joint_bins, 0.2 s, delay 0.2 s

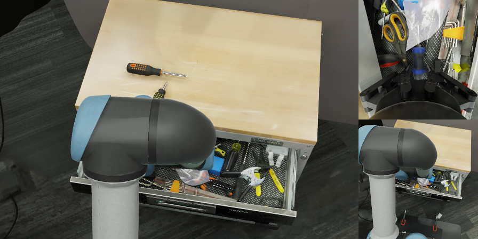R joints -173 -52 120 -161 -91 99, 504 194 -96, 5 -1 -100, -100 3 -5, 44. Camera -178 -24 1294, 51 10 -86, 19 -98 0

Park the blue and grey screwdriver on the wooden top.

130 125 127 131 129 129 7
